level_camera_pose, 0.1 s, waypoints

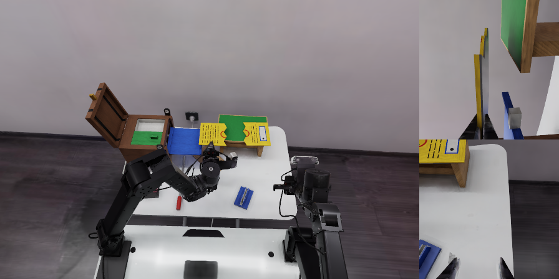R 270 778 376, 2 67 74, 100 0 -3, 30. L -10 842 557, 5 9 99, -3 100 -9, 4. Camera 1007, -2 82 57, 100 2 0
R567695344502567574600500497030 L497710389505509599497600491004

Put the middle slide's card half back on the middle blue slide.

R567695344504568574600499496030 L474708381506521598498598479000
